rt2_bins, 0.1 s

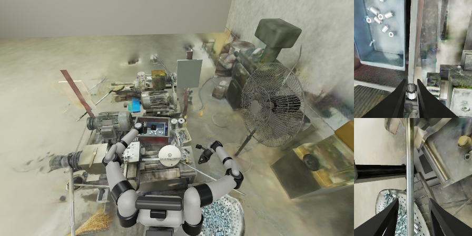R 384 -255 191, -39 57 -72, 69 -33 -64, 41. L 607 222 270, 21 5 -98, -98 -5 -21, 14. Camera -114 -61 1286, 66 0 -75, 2 -100 2

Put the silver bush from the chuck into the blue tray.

0 128 128 128 128 128 128 136 137 123 121 127 124 127 255
